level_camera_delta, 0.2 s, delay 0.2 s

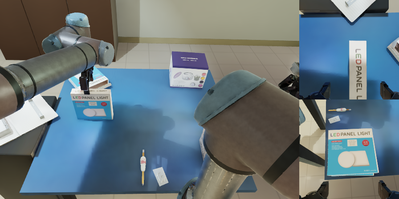R 473 515 510, -31 95 1, 4 0 100, 87. L -244 630 727, -1 100 -2, -2 2 100, 88. Camera 837, 3 69 72, 100 -4 0

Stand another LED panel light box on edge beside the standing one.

L502439443500500500500
